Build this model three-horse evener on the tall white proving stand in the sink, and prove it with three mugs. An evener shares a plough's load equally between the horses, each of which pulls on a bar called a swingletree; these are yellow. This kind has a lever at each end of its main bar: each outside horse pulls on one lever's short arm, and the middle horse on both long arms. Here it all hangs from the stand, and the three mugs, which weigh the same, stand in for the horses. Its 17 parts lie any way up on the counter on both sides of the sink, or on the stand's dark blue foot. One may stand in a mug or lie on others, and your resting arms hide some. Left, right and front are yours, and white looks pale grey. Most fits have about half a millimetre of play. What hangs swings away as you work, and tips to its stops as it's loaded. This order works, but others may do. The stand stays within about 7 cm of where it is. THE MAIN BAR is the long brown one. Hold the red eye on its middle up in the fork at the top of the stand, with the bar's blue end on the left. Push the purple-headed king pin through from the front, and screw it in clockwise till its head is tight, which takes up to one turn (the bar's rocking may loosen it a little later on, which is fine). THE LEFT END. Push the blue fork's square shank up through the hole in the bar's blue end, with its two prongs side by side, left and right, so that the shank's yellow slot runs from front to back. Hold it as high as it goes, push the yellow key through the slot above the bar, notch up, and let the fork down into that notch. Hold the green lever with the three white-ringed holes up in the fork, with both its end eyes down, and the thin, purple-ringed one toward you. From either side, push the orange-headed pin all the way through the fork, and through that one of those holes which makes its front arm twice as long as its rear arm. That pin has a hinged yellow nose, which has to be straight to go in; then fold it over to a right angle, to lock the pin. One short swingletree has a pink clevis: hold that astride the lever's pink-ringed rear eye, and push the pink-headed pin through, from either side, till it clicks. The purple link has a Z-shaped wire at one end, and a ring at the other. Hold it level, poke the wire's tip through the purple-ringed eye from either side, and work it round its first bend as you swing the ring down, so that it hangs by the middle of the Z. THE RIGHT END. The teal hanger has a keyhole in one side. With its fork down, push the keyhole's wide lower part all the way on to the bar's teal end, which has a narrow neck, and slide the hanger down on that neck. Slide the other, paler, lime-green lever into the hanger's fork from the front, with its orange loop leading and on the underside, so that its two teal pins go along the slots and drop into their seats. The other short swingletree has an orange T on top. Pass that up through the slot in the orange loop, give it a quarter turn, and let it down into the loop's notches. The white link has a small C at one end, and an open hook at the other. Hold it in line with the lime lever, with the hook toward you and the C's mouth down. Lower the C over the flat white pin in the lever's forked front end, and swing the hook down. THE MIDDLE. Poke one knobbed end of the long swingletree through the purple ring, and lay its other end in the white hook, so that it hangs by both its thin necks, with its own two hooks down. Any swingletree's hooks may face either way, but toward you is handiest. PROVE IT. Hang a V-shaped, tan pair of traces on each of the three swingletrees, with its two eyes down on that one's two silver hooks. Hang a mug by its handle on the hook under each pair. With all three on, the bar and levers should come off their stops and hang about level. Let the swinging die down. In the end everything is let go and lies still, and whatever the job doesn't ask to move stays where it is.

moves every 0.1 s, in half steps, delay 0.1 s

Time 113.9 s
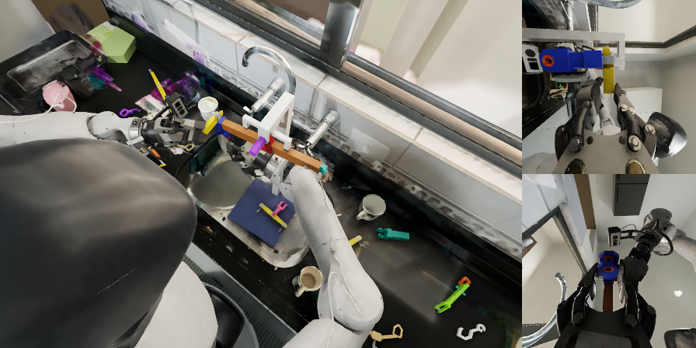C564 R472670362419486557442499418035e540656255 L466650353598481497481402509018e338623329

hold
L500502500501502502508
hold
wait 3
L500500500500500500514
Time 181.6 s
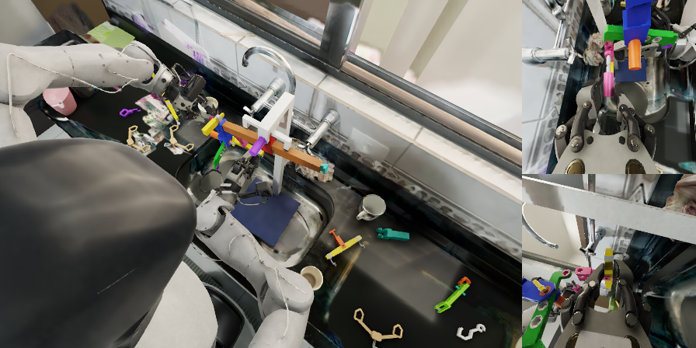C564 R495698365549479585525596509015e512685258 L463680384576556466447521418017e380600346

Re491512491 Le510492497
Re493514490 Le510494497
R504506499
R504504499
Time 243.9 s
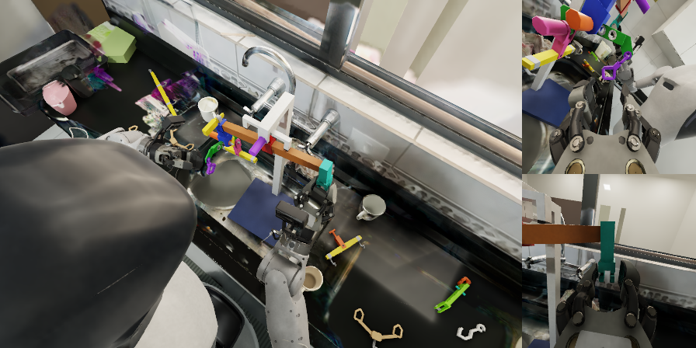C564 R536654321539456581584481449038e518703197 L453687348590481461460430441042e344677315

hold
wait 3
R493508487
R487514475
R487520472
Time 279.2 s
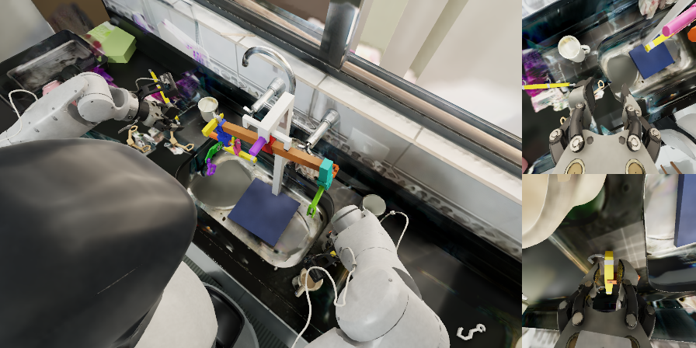C564 R552731295506600495451507587029e540609248 L434687386560576525543495410042e336653323

R501500502500500500490
hold
hold
hold
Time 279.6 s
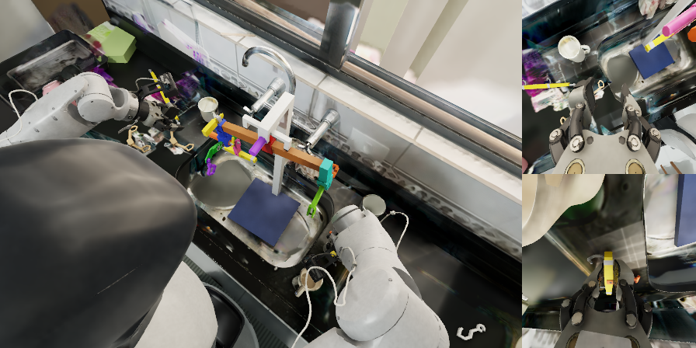C564 R552731295506600495452507587017e540609248 L434687386560576525543495410042e336653323

R500500500500500500483
R500500500500500500483
R500500500500500500484
hold
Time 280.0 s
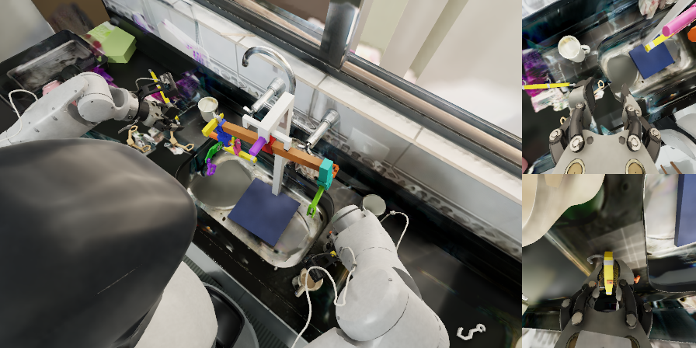C564 R552731295506600495452507587017e540609248 L434687386560576525543495410042e336653323

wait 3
R500480500
R500460500
R501448502
R503448500
R503468500
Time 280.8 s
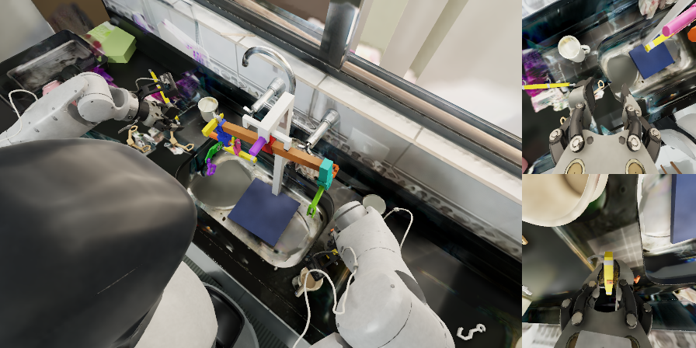C564 R551724295506600495451507587016e539605246 L434687386560576525543495410042e336653323

R504488502
hold
hold
R512508472500512500490
R522516445500524500490
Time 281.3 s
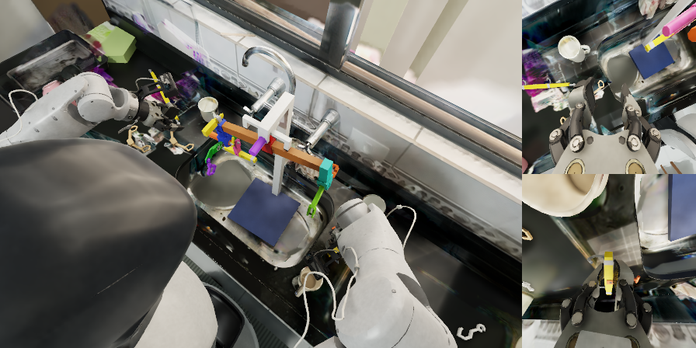C564 R552722295506600495453507588016e538603244 L434687386560576525543495410042e336653323

R521516443498522501490
R510524470498510501490
R503536490
R499536496
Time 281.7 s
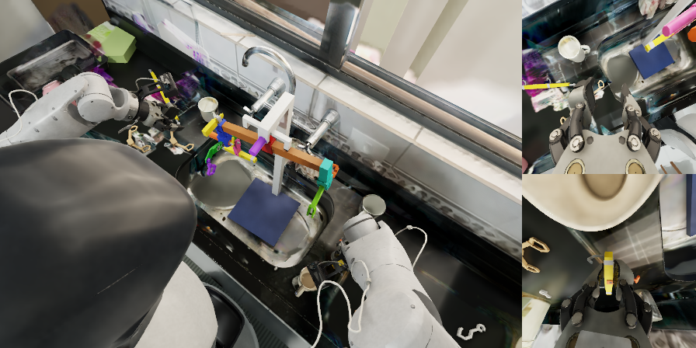C564 R555726287506600494462508592016e542604240 L434687386560576525543495410042e336653323

R499526498
R501514502
R498508501
R500504503500502500514
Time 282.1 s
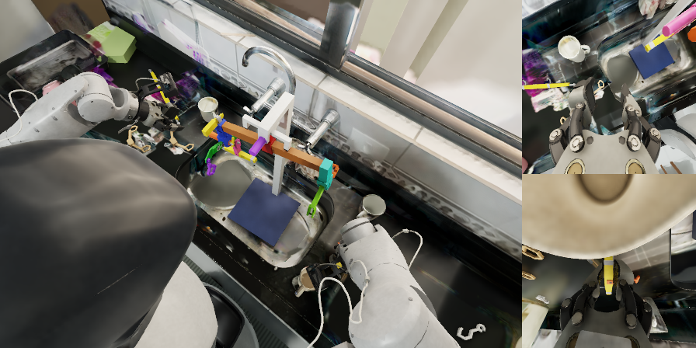C564 R555731286505600494463508592016e543607242 L434687386560576525543495410042e336653323

R500502503500502500507
hold
hold
hold
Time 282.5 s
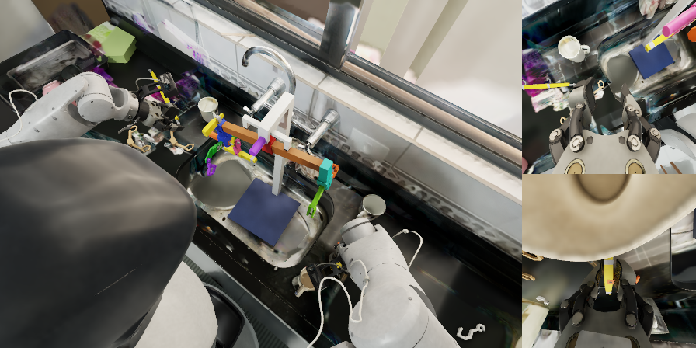C564 R555731287505600494463508593024e543607242 L434687386560576525543495410042e336653323

hold
R498500501500500500504
hold
hold
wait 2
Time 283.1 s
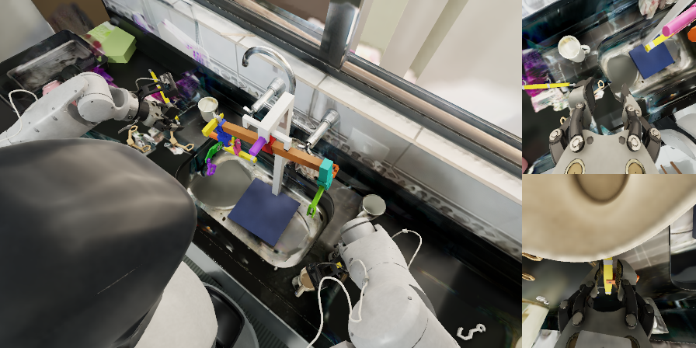C564 R555731287505600494463508593027e543607242 L434687386560576525543495410042e336653323

hold
R500488500
R500476500
R501456502
R501446502
R502464503e499480478
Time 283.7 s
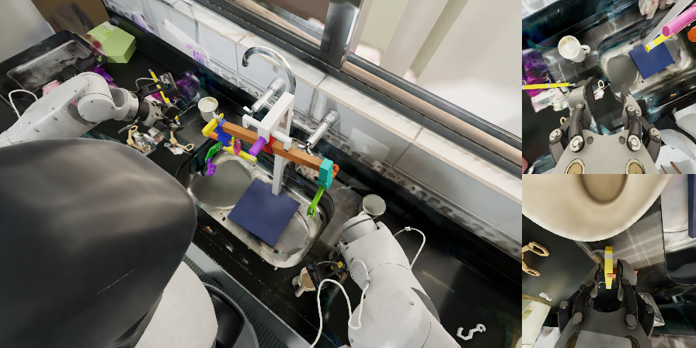C564 R555726287505600493463508593027e542604241 L434687386560576525543495410042e336653323

R503486500e505494486
hold
hold
hold
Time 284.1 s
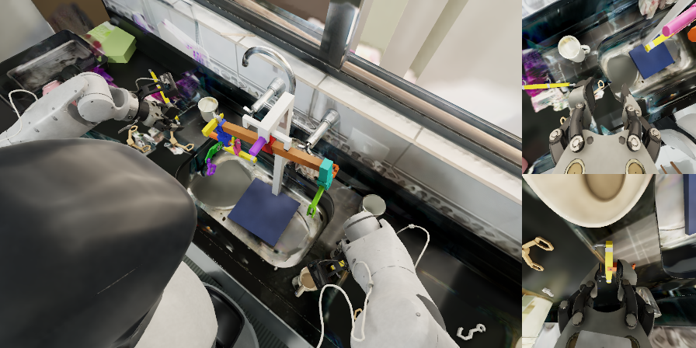C564 R555722287505600493463508593027e542602238 L434687386560576525543495410042e336653323

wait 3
R502500499504514505500
R504498499505530511500
R510498497504536512500
R510498497504536512500
R509500499504536512500
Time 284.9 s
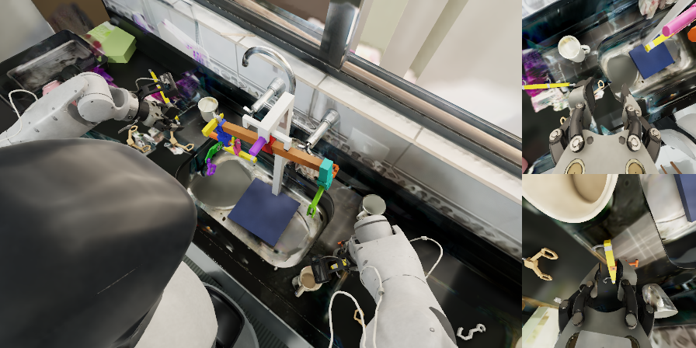C564 R556722287497600496482503598027e544603235 L434687386560576525543495410042e336653323

R510500497504536512500
R510500497505536511500
R509500496505536511500
R509498496504536512500e505500489
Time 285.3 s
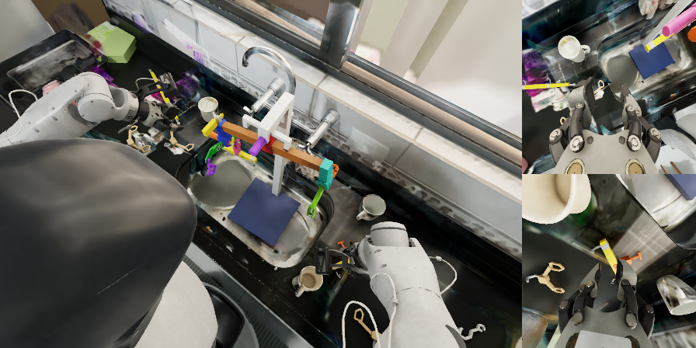C564 R557721288488599501508500600027e547605231 L434687386560576525543495410042e336653323

R512498496504538512500e501498492
R513496498504536509500
R510496497504536509500
R509496496504536509505
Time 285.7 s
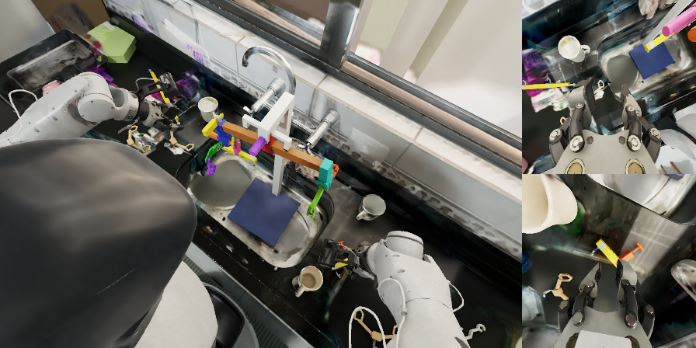C564 R560720288481598509535498594027e548605228 L434687386560576525543495410042e336653323

R506498495504536509505
R506498498503536508500
R506496498503536508500
R506496498505536506500
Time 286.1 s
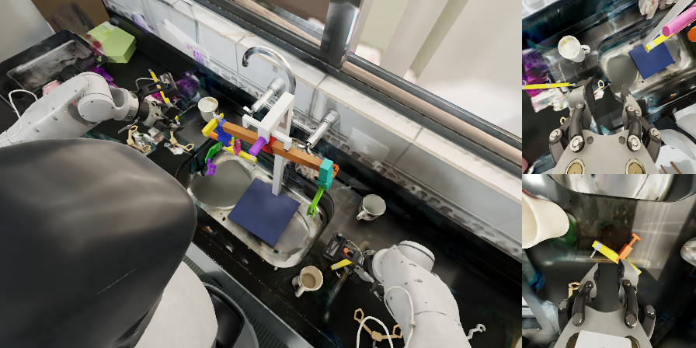C564 R561719288478596517559499581031e549605224 L434687386560576525543495410042e336653323

R508496497505536506500
R505496496504536505500
R504494499504538505500
R502494499504536505500
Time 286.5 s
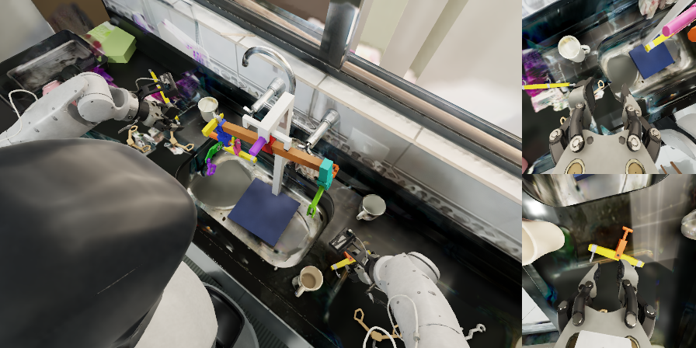C564 R563718288479594527578500562031e549604220 L434687386560576525543495410042e336653323

R503494498505536504500
R502496499504538502500
R502496499502538503500
R500496500502536503500e505502469
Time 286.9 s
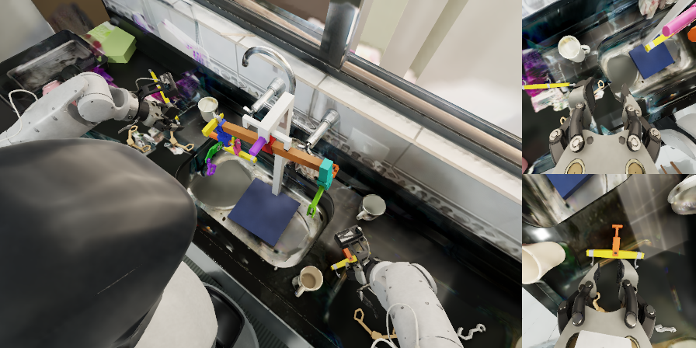C564 R564717289486593535593500538031e549602217 L434687386560576525543495410042e336653323

R503498500504536502500e507506468
R501498504505536504500
R502498503504536502500
R502500503503538500500
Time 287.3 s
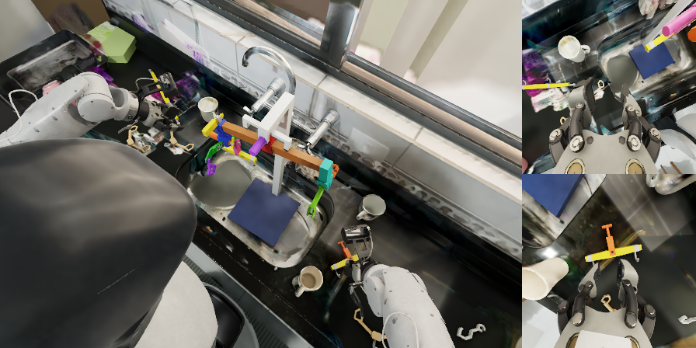C564 R566717289495592540599501511031e549602212 L434687386560576525543495410042e336653323

R500500503503536500500
R501502504503536500500
R502504506503536500500e511518487
R500506507503536500500e513522488
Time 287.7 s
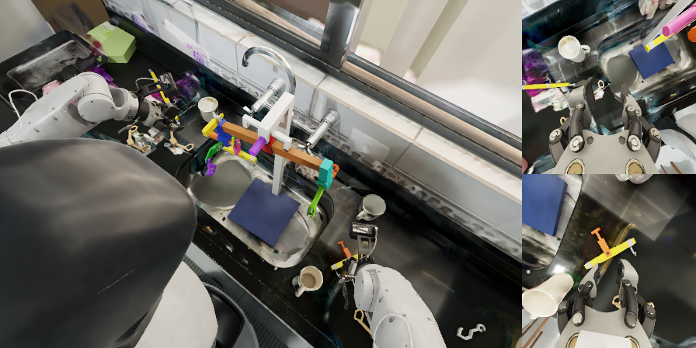C564 R568717289507591541599500483031e550603211 L434687386560576525543495410042e336653323

R499508506503536500500
R500508507503536500500
R502510506502536499500
R502510506502536499500
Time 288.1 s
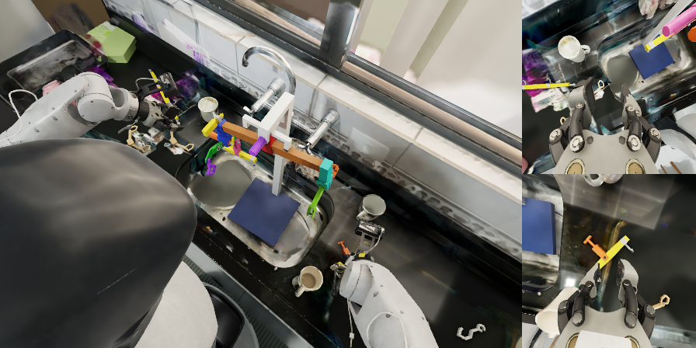C564 R570718290520590539590499457031e552607211 L434687386560576525543495410042e336653323

R499512506502536499500
R500512507502536499500
R500512507501536502500e515538511
R505510506503536500500e514538512
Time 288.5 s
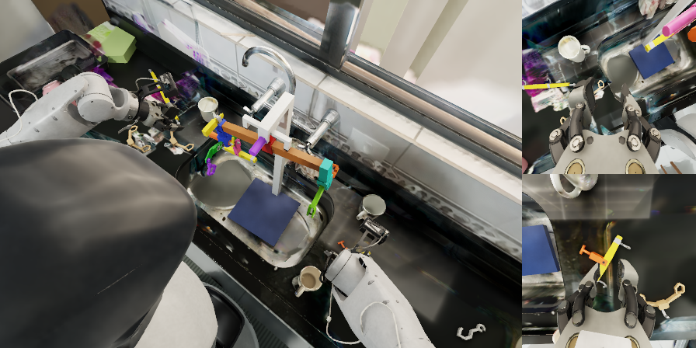C564 R571719290531589533575499434031e554612214 L434687386560576525543495410042e336653323

R505512506502536499500
R502512506502536499500
R501512509502536499500
R503512508502536499500e499520540
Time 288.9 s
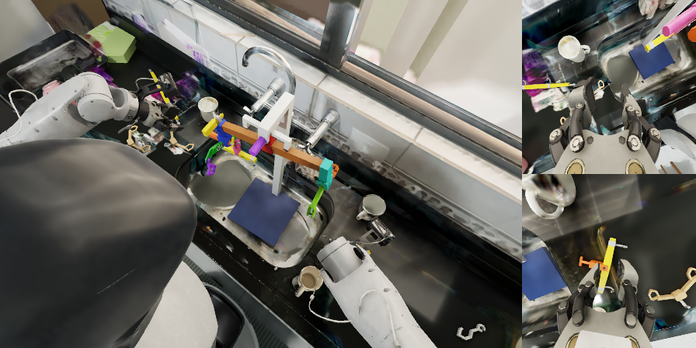C564 R573720291541588525554499416031e556619217 L434687386560576525543495410042e336653323

R503512508502536499500e495510548
R501506509500520497500
R499504506
hold
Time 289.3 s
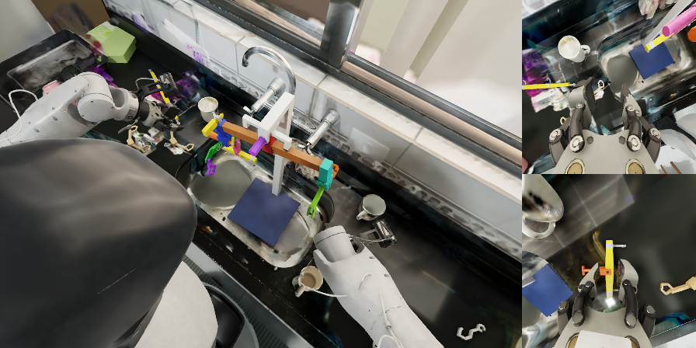C564 R574722292546587517536500407031e556622223 L434687386560576525543495410042e336653323

hold
hold
R508520501498498501500
R518536504501496502500
R520536500
